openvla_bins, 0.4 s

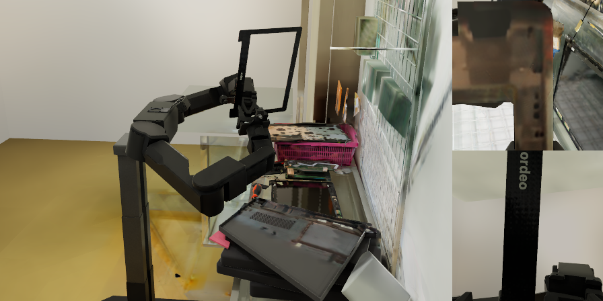R 76 -149 1750, -23 -83 51, 96 -11 24, 57. L 82 -137 1875, 1 60 -80, -10 79 60, 17. Base. Camera 759, 0 -94 -34

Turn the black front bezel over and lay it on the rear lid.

127 121 132 146 124 125 147 127 125 125 121 144 122 0 128 128 128
